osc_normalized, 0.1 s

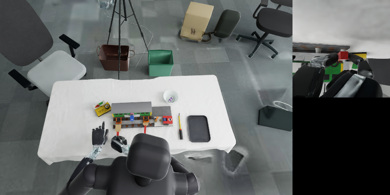R 255 186 43, 79 25 -56, -31 95 -2, 14, tips 17 22 127, 21 68 146, 6 39 86, -11 34 83, -29 33 81. L 296 264 161, 83 13 -55, 52 20 83, 52, tips -36 -2 127, -36 79 145, -11 34 85, 6 36 82, 22 39 80. Camera -10 -12 1197, 46 2 -89, 7 -100 2

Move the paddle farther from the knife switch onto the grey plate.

[-0.015, -0.001, 0.057, 0.000, 0.000, 0.000, 1.00, 0.000, 0.000, 0.000, 0.000, 0.000, 0.000, 0.000, 0.000, 0.000, 0.000, 0.000, 0.000, 0.000, 0.000, 0.000, 0.000, 0.000, 0.000, 0.000, 0.000, 0.000, -0.23, 0.000, 0.000, 0.000, 0.000, 0.000, 0.000, 0.000, 0.000, 0.000, 0.000, 0.000, 0.000, 0.000, 0.000, 0.000]
